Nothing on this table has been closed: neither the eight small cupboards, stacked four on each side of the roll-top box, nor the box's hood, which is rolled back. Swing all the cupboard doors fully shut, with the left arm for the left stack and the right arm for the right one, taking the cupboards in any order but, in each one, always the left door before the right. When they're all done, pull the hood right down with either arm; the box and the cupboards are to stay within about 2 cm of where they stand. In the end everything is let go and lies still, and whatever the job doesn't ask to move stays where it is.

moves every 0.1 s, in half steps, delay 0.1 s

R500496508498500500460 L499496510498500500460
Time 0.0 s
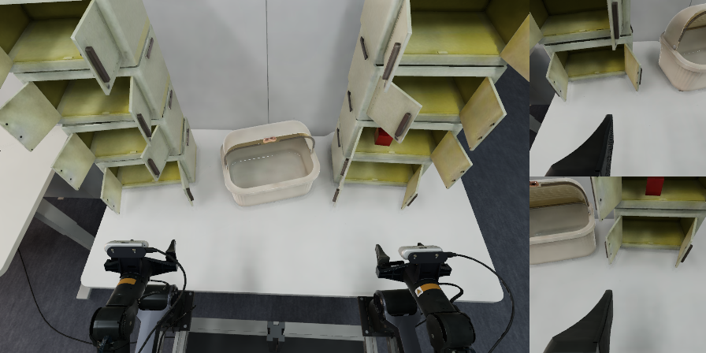C557 R579682314496551586600501504100 L421680316497550587600505501099

R499494516498500500460 L499492522496498500460
R498486536494498500460 L497486548492496500460
R497476552494498500460 L494476572490494503460
R497476550496498500460 L494472568494496502460
R497472556496500500462 L492468573496496500464
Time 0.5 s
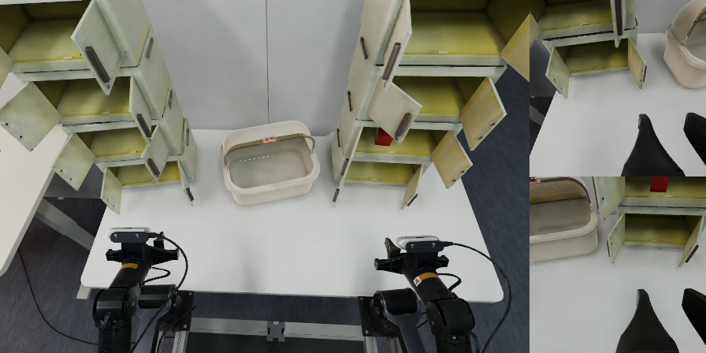C557 R577680320494556583600502506022 L420680325493557582600507504021

R498470564496500498478 L491466579496496498480
R496466572494500498495 L485466587494494500500
R497474552 L488472563
R495474552498500498500 L483468561500496500500
R493472558498500498500 L476464568500496500500
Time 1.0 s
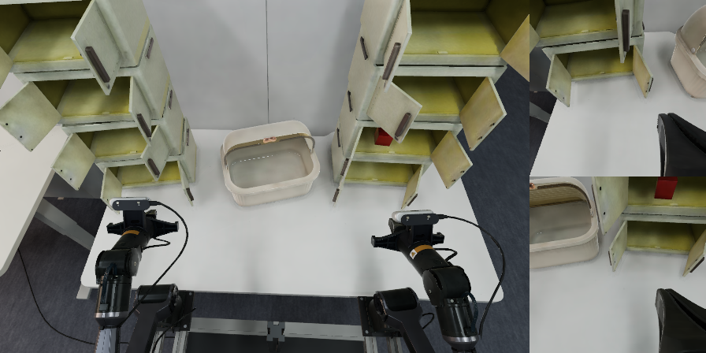C557 R576677331493560580600503507000 L417676337490563577599507507000

R490468571496500498500 L475458582500498500500
R493472556 L484464565
R493468554 L475460560504498500500
R491462559 L465452558506494500500
R488456565502500500500 L456444565508494500500
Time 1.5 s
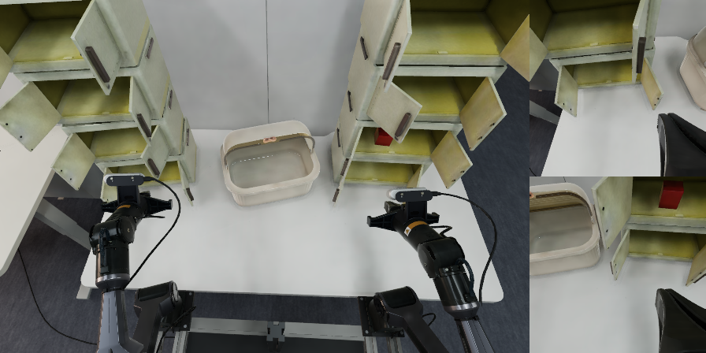C557 R574672342493563578600503507000 L411670350488565575599508509000

R491464551 L467454552508496500500
R483448557506498498500 L451438551514496501500
R474430566508498500500 L431420554518494501500
R466410570512500499500 L413400553524494503500
R468402564514500499500 L409396549524494503500
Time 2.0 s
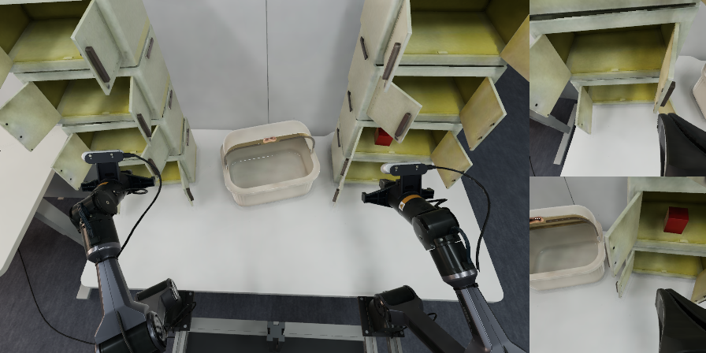C557 R569659354491559580600503509000 L398657360483558580599508515000

R467398554516502499500 L408400541526496502500
R467396548518502499500 L406400535528498500500
R466396542520502499500 L402402530530500500500
R466396542522504499500 L401402528530502502500
R464396540522504499500 L399402524532504502500
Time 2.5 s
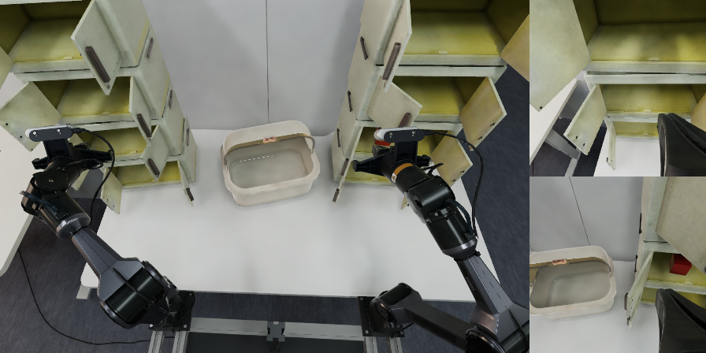C557 R559636365490547588599502510000 L374636368479541589598507520000

R462394540522504499500 L399402520532504502500
R462396538522504499500 L399402516534506502500
R462394536524506499500 L399402514536506502500
R464394534524508499500 L401400512538508502500
R464394534524508497500 L400398508540510504500
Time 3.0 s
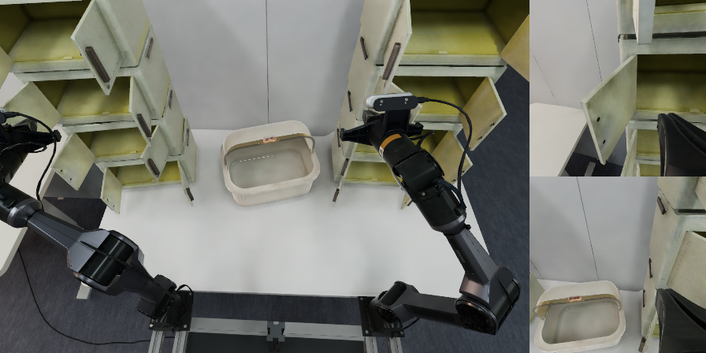C557 R550616372490533594599501510000 L352619370479521595598504521000

R476414527520508497500 L426408506534510502500
R483434521516508497500 L452420505530510502500
R495466514510506497500 L482448505518508501500
R500486508504506498500 L498470502510506499500
R502496506 L506486502506504498500
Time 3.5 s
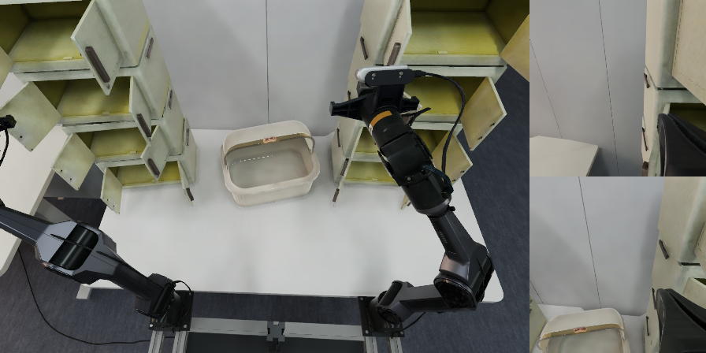C557 R546603375493523597600500507000 L340606371482504598598504518000

R502498504 L506492502
R502500504 L504494502
R502500504 L504494502
R502500504 L504496500
hold
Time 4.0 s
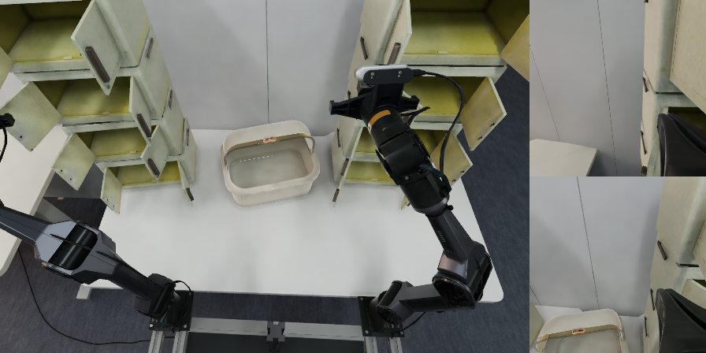C557 R546603376494523597600499506000 L341605371483502598598503517000

hold
hold
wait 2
R496490504504502500500 L494492500502500500500
R494482508508504500500 L492484502506500500500
R491468513512508499500 L486464503514504499500
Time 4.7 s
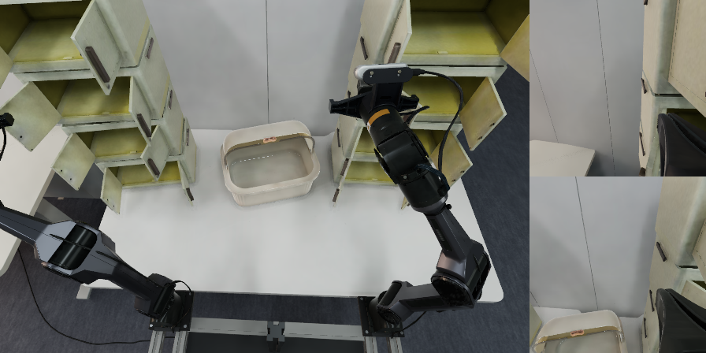C557 R546602376496522598600499505000 L341604372483501599599502517000

R491458515516510499500 L484448503520506501500
R516464503512510499500 L500450500518506501500
R542474494508510500500 L520460501514508501500
R567486484502508500500 L548476503506508500500
R587490477500508500500 L570484506502510502500
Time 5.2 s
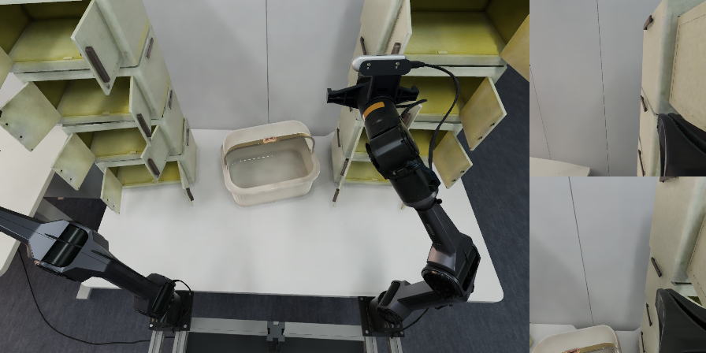C557 R551596377503515599600499497000 L341597372487491599599499513000

R573494478 L564490506500508502500
R567498488498502500500 L569492516498510502500
R570500498498502498500 L571496524498510502500
R556500501 L559498523498508502500
R555498511500502500500 L556498531498506504500
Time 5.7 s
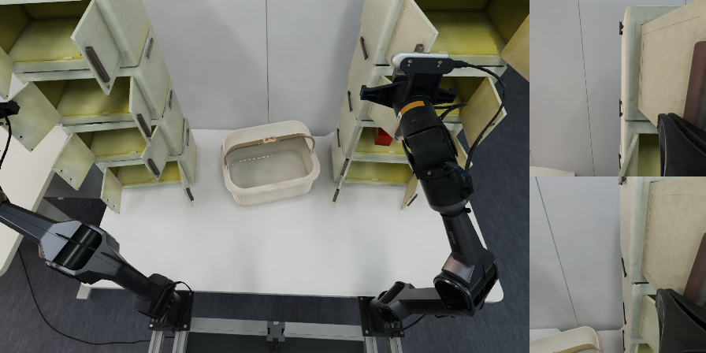C557 R566595376508517598600499492000 L354595375495492599600498505000

R559498523502504500500 L554500541498504504500
R549498521 L542502538
R546494531504502500500 L539500544498502502500
R549494545504502500500 L539498552500502502500
R538494542 L531498544500502502500
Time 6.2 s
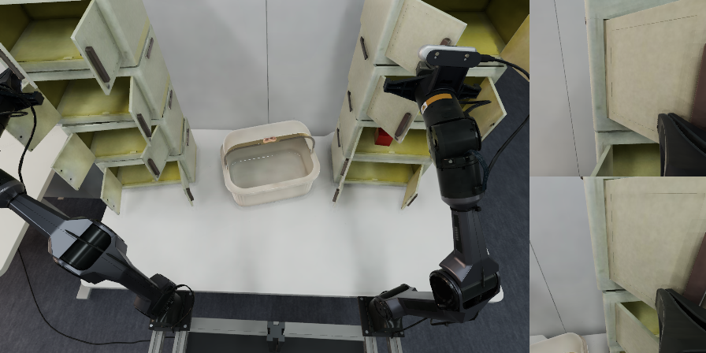C557 R578596382514517598599500486000 L364595383500492600600498500000

R531494552 L525496551500502504500
R528494565506498500500 L519496559500502504500
R519494549506496500500 L509498548
R511494545506496500500 L502500542502498502500
R507492544506494502500 L498498540
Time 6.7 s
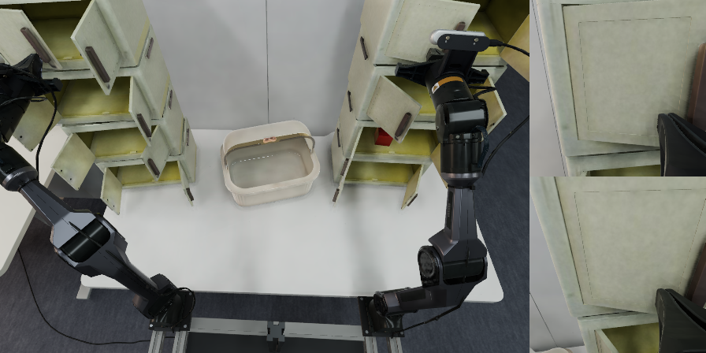C557 R585597393515516598599500485000 L369596393504492600600499496000

R504488536506494502500 L496494532
R502490528506494500500 L498496526502498502500
R499492514506496500500 L497496514
R498490506 L496496508
R502490494 L500496500
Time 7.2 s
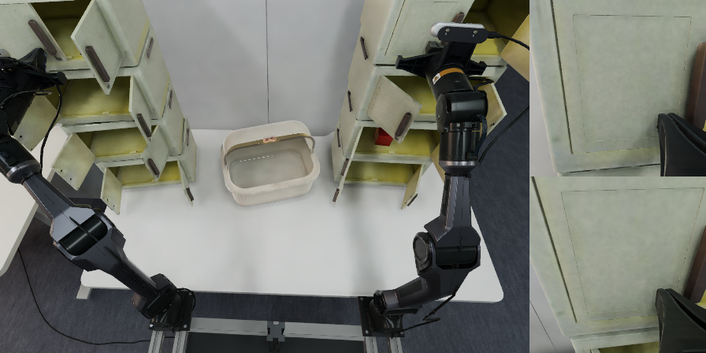C557 R586596398513515598599501487000 L369595397504491600600499496000

R505490486 L504496494
R520490461502498502500 L513496477498496502500
R532486436 L522494461496496502500
R528484436 L524492461
R534484434504500502500 L533492454496500504500
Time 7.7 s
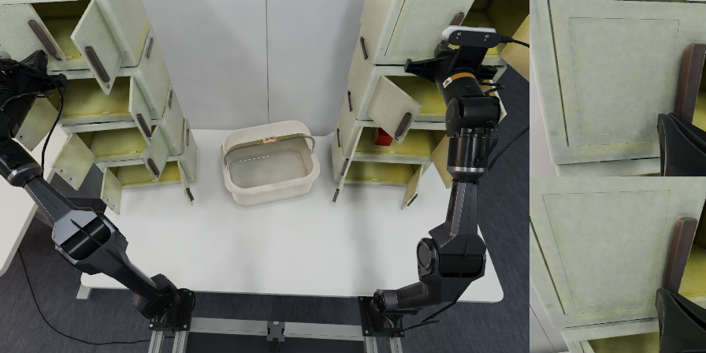C557 R591595391514515598599502486000 L372595393503492600600498497000

R542490437 L543496449494500504500
R552492435502502502500 L551498443492500502500
R531492452 L538496460494500502500
R533492454502500502500 L544500459494500502500
R547494453502504502500 L551504455492500502500
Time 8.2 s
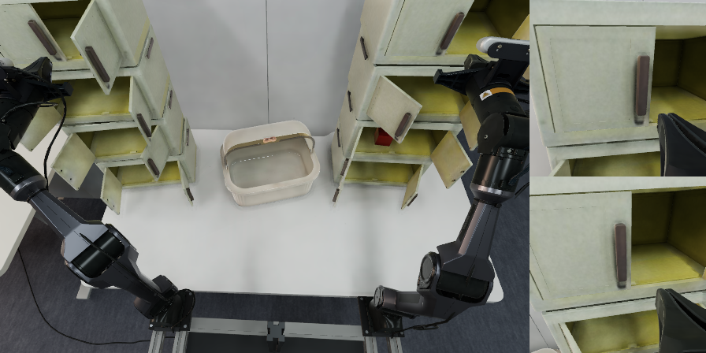C557 R602594381517514598598503483000 L380593384505494600600499495000

R549496453 L553506453492500502500
R549494455504502502500 L561504450494502502500
R551494455504502502500 L567504452494502502500
R548494461504502502500 L562506456494500502500
R550494461506502502500 L566506458494502502500
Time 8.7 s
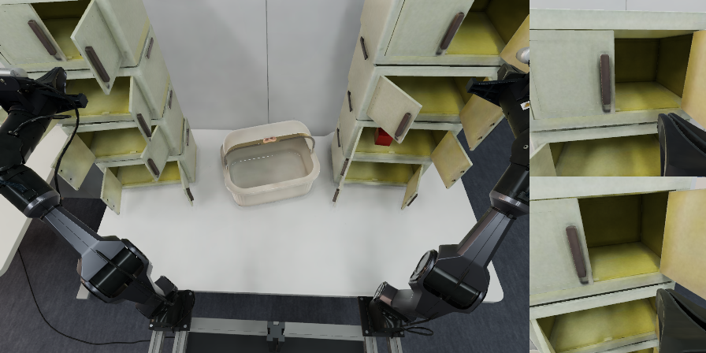C557 R616593372523514596597505477000 L393592374506497600600499494000

R556494461506502500500 L570508458494502502500
R554496465506500500500 L564510462494504500500
R559500473506498502500 L564510470494504500500
R567502478508496502500 L563512478494506502500
R573502480508496502500 L563512482494506502500
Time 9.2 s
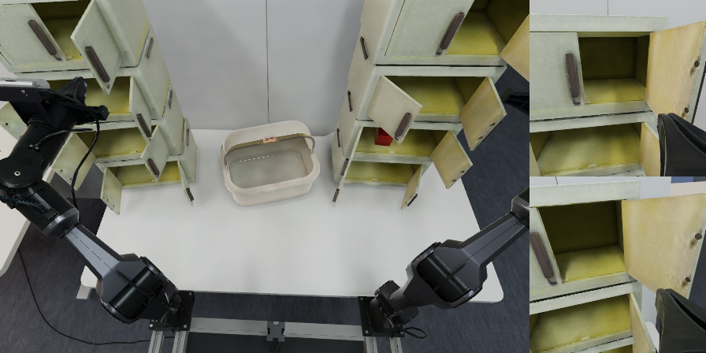C557 R630593364526511596596506473000 L407592367510500599599499490000

R574500498512490501500 L560510499496508502500
R571498516514486499500 L555508515498510500500
R551496519512486499500 L535506520
R536498538512482499500 L522506535500500500500
R525498557514476499500 L517506549500498502500
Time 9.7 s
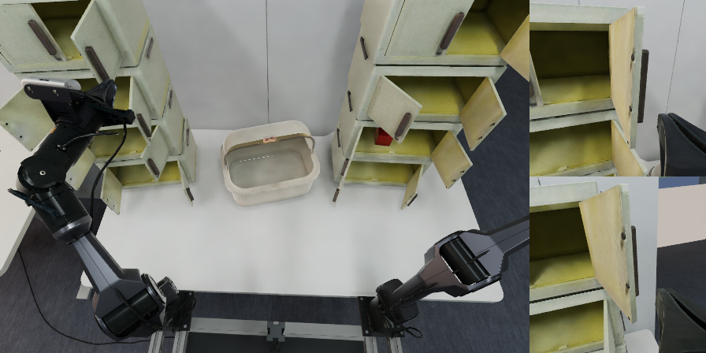C557 R646595366520506598597510479000 L420594368519502598598498481000

R513494553512478499500 L507506546
R488496543510480501500 L486502541500492502500
R464494528506482500500 L472498536502488504500
R432490508504484500500 L449492525502482504500
R413492493500488500500 L433490516502478504500
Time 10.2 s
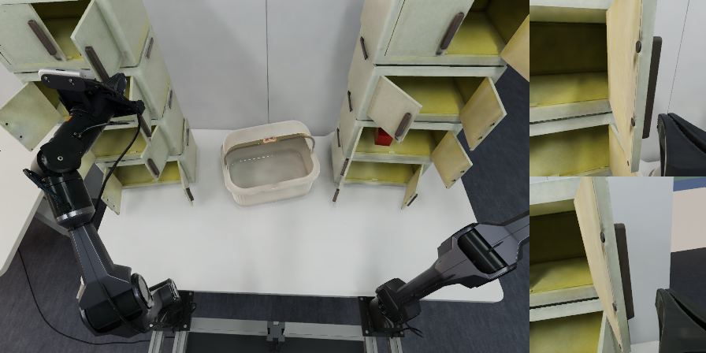C557 R646597375509503600599511491000 L420596376517504598599498483000

R421490487500490500500 L438490510502480504500
R413486489500492498500 L435492514502482504500
R408490495498492500500 L431494520502484504500
R422494499496494500500 L439494520502486504500
R424490510498494502500 L443496527500490504500
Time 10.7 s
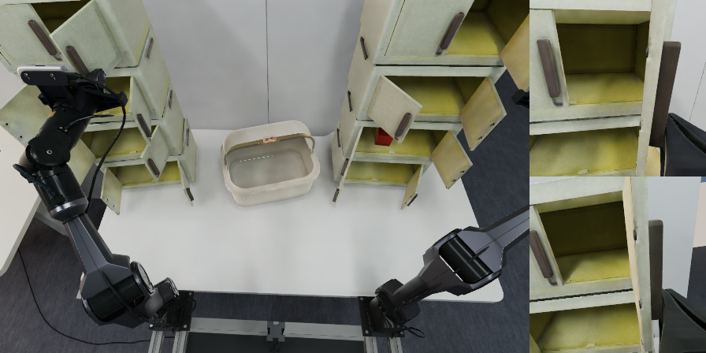C557 R629597374502506600599511497000 L406596379505504600600497495000

R425490522498494502500 L444494535500492504500
R437492524 L454494531502494504500
R440492532500496502500 L456496539502494504500
R440492542500494502500 L455492547504496504500
R450490537 L460490542504496504500
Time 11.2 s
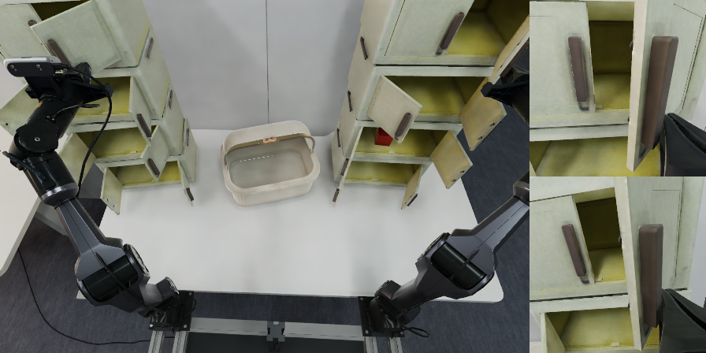C557 R616597381498510599599512501000 L397596387502505600600498498000

R457488547502496502500 L463490546504496504500
R462490562 L465488550506496504500
R475492554502498504500 L472488540506496504500
R485494551 L478490537506496506500
R491492549 L486488535506498506500
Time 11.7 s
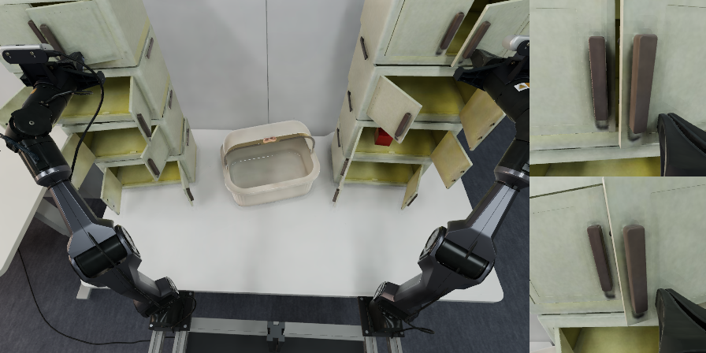C557 R608597392494511599599513504000 L391597396502504600600497498000

R494490540 L490488529506498506500
R498492530 L491490523504498506500
R499492514 L495490512504496506500
R498490506506500502500 L496492508504496504500
R498492498 L496494500502496504500
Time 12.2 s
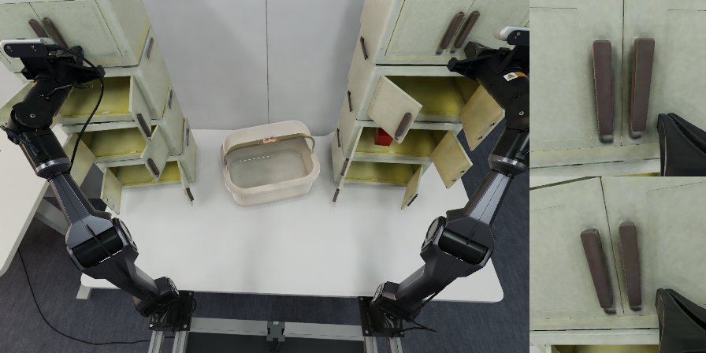C557 R607597397495512599599512504000 L390596399502503600600498498000

R498494492504500502500 L496496494502496504500
R492500472500502502500 L495498474500494504500
R485504455496504502500 L494500458500494504500
R475502447 L483500453500494504500
R469500450498502500500 L480498459500494504500
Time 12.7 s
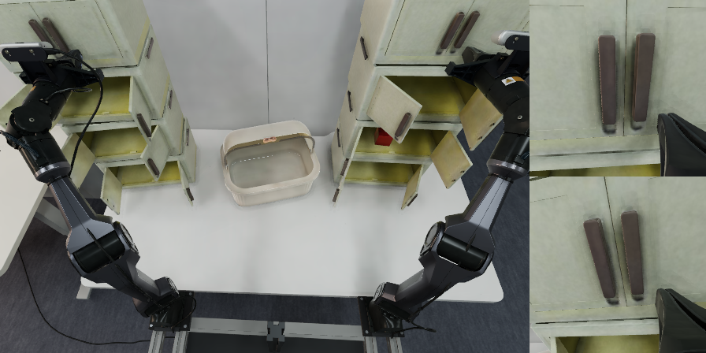C557 R605599393496514599599514502000 L389596395500503600600498500000

R470502460498502500500 L480502469500496504500
R474502467 L483504475
R476502473498502502500 L487502481500496504500
R485496483 L495500486
R487494485 L493498488
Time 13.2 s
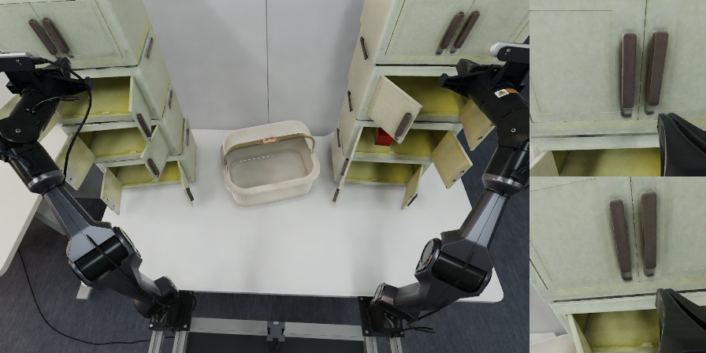C557 R601601387497518598599514500000 L385597390497504600600498503000

R485498485 L489498489
R481498485 L487500489
R481496485502498500500 L487502491
R483494485 L485504491500498502500
R487494487 L490504495
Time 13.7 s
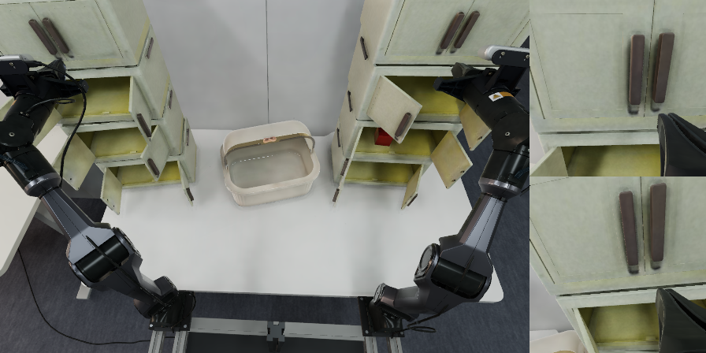C557 R598602386497519598599513501000 L382597388496503600600498504000

R489494489 L496504496
R494494492
R496492492
R496492492
R496492492
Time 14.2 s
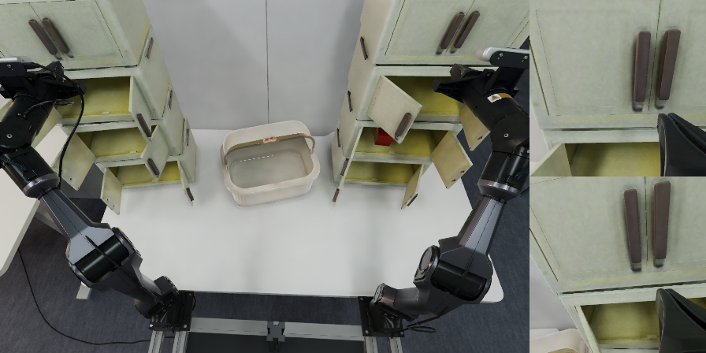C557 R598602385496519598599513501000 L381598388496503600600498504000

R496492494
R496494496
R498496498
hold
hold
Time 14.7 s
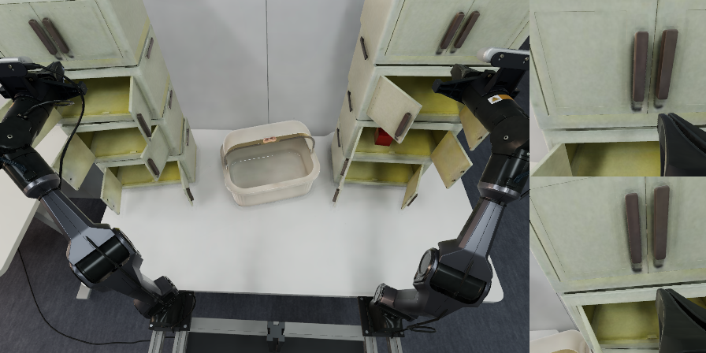C557 R598601385497518598599514501000 L382598388496503600600499504000

hold
hold
hold
R496502498 L488504495498498500500
R490504497498500500500 L475510487498496500500
R482506493496498500500 L456522474496492500500
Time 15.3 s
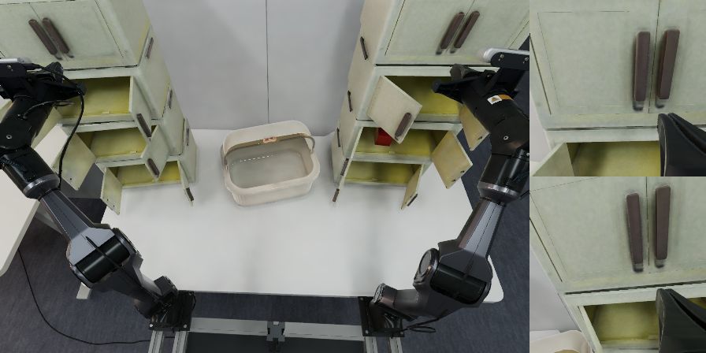C557 R597601384496518598599514502000 L379598387494503600600499506000

R477510489 L444532465496492498500
R479514489496498500500 L444534463494492498500
R475518487494498500500 L444534461496494498500
R471518486494496500500 L444534459496494498500
R465520484494496500500 L439534457496494500500
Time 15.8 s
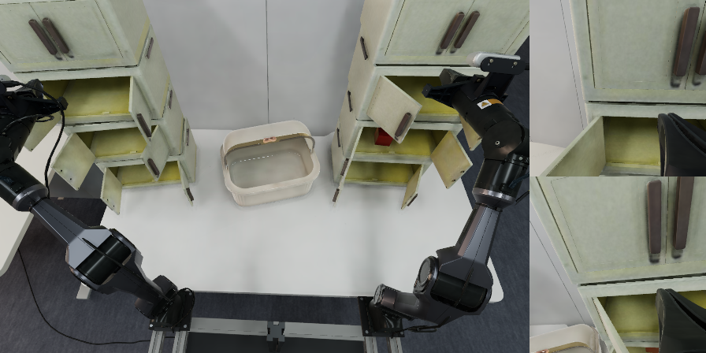C557 R589604382492521598599516505000 L365605377486507599599499514000

R475516485494498498500 L456526468
R473518486494498498500 L454530471496496498500
R471520484494496498500 L446536469496496496500
R465526482492496500500 L434544464496494496500
R475520485494498498500 L446538475498496496500
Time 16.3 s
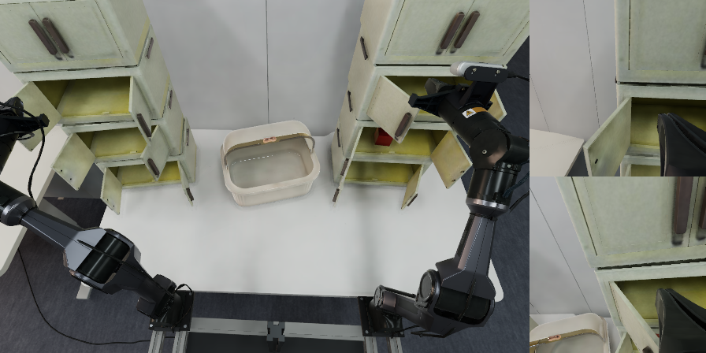C557 R582607379488524596598517509000 L355610370480508598598500520000

R475520487494498500500 L447540477498498496500
R475524487494498498500 L442540475498498496500
R469530486492496498500 L432544472498498496500
R479524489494498498500 L445538479
R482530493494498498500 L444540495
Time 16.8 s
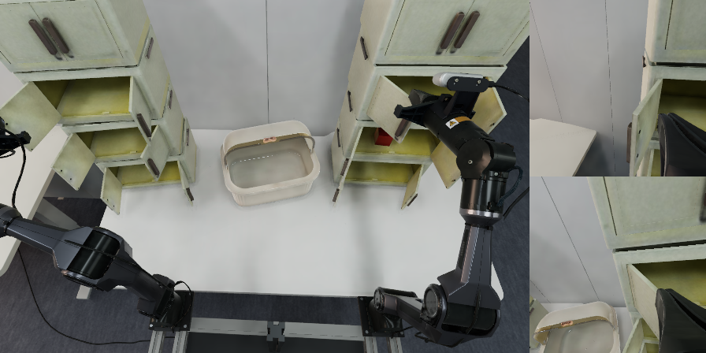C557 R575612375483528594598518512000 L341618364476509597597498524000

R482540497492498498500 L440544509498504496500
R482542499492498498500 L443540515
R490538503492500498500 L450538533498508496500
R496534504494502498500 L459534552498512498500
R498534506494502496500 L464536564498516498500
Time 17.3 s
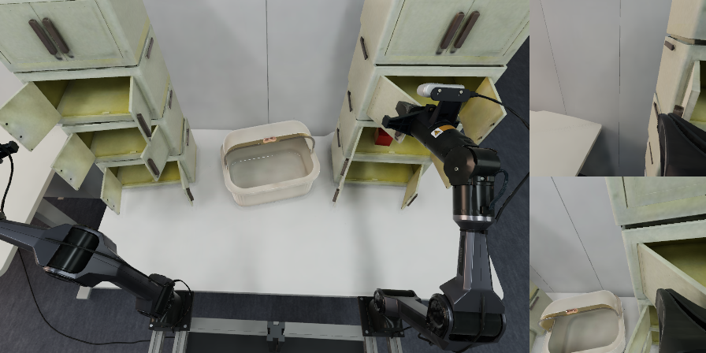C557 R571620375481533592597519512000 L330626367478511597597496523000

R509528512494504496500 L491534561496518498500
R517524515494506496500 L515532549494516496500
R531514522496510494500 L549520523490512499500
R542512534494512494500 L576510504488510499500
R542510534496512494500 L572506494488508499500
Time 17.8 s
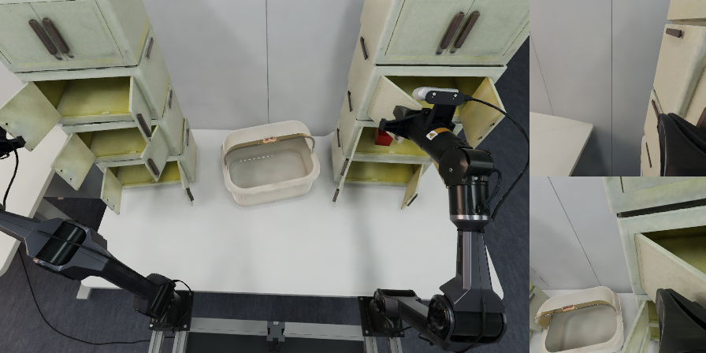C557 R574624378485536592598519508000 L334631374485516598599495516000

R542506536496510494500 L580504497488506499500
R542504538496508494500 L588506503488506497500
R538502536498508494500 L578508505488504497500
R532504540496506494500 L577506518488504499500
R533504544496506494500 L574506528488502497500
